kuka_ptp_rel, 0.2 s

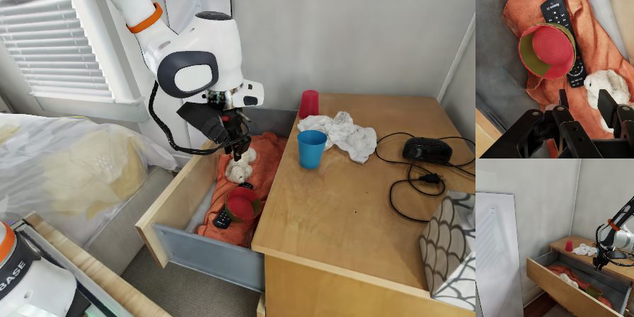R joints -5 17 -5 -140 23 162 -14, 495 -92 39, 11 8 -99, 30 95 11, 38. Camera 59 -421 423, 65 47 -59, 53 -85 -9

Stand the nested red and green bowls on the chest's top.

PTP_REL {A1 -4.34, A2 4.75, A3 3.94, A4 2.92, A5 1.48, A6 -1.10, A7 -9.55}
GRIP(38.1)
